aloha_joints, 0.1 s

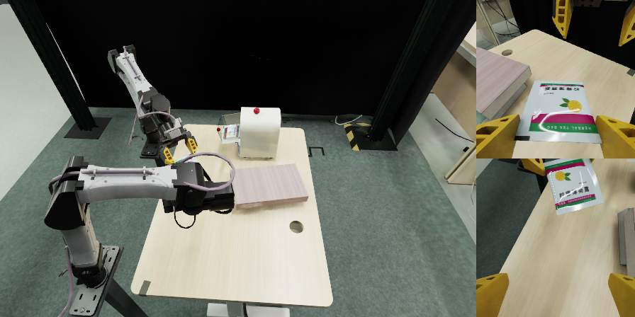R joints 16 103 88 -83 -44 -97, 263 -111 189, -28 64 -71, 93 37 -4, 93. L joints -50 57 29 2 2 -1, 215 48 184, 56 -71 -43, -78 -63 1, 68. Camera 444 -575 836, -5 69 -72, 100 6 0
[-0.873, 0.996, 0.506, 0.044, 0.029, -0.010, 0.73, 0.286, 1.794, 1.541, -1.441, -0.764, -1.688, 0.99]

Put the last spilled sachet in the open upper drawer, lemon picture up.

[-0.784, 0.894, 0.501, -0.059, -0.032, -0.033, 0.69, 0.248, 1.710, 1.498, -1.416, -0.751, -1.598, 1.00]
